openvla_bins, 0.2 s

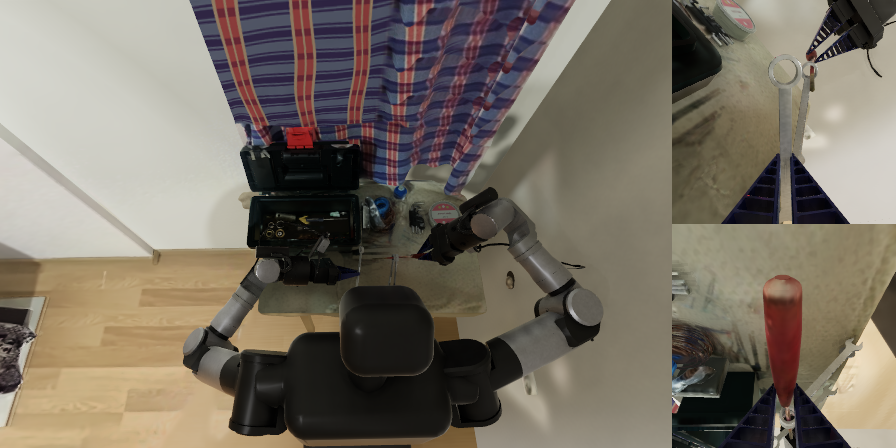R 261 97 1104, -39 40 83, 2 90 -43, 17. L 65 151 1124, 97 1 26, 24 26 -94, 11. Camera 1185, -1 -43 -90

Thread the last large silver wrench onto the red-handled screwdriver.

128 128 128 128 128 128 0 129 130 131 134 132 128 0
